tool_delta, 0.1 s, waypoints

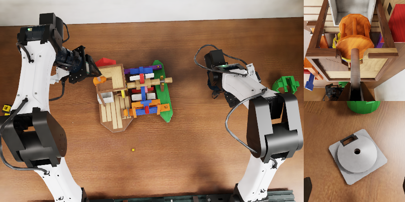R 331 841 386, 67 72 18, 25 0 -97, 94. L -175 717 386, 52 85 10, -18 -1 98, 9. Camera 914, 0 93 37, 100 0 0

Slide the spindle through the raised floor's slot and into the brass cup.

R499501500500500499501 L494497504500500499491
